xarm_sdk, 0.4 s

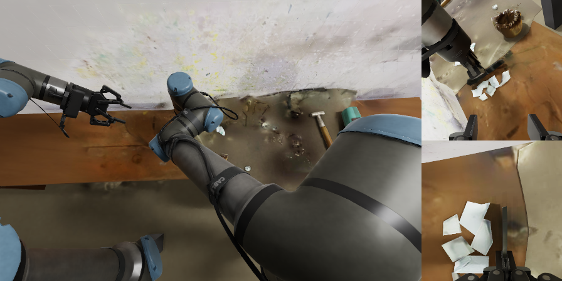R 553 41 22, 0 0 -100, -10 -99 0, 5. L 546 259 181, -6 -73 -68, -78 46 -43, 55. Camera 240 -38 736, 33 -2 -95, -4 -100 1
right.set_servo_cartesian([553.0, 41.0, 21.7, -180.0, 0.1, -5.9])
right.set_gripper_position(45)
left.set_servo_cartesian([545.6, 258.6, 181.1, -148.0, -36.5, -141.3])
left.set_gripper_position(538)

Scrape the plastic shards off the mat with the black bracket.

right.set_servo_cartesian([552.7, 38.1, 33.2, -180.0, 0.2, -6.0])
right.set_gripper_position(0)
left.set_servo_cartesian([545.6, 258.6, 181.1, -147.9, -36.4, -141.3])
left.set_gripper_position(547)
